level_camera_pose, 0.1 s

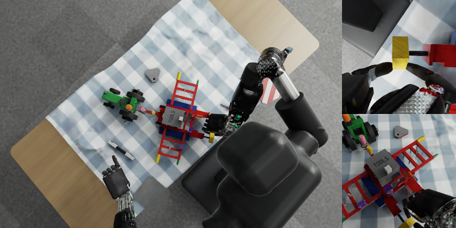R 177 1047 25, 2 97 -25, -97 7 21, 16, tips 17 30 144, 0 73 138, -2 40 81, -17 39 79, -33 39 78. L -215 960 -84, -24 71 66, -7 -69 72, 45, tips 7 18 147, 22 86 138, 14 40 79, 28 40 75, 44 41 72. Camera 1104, 0 99 10, 100 0 0
R544762256502597475403507521016t500500500i500500500m500500500r500500500l500500500 L446740229476571566493431572045t500500500i500500500m500500500r500500500l500500500

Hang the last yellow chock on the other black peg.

R544762256502597475403508521000 L446740229476571566493431572048t500501500
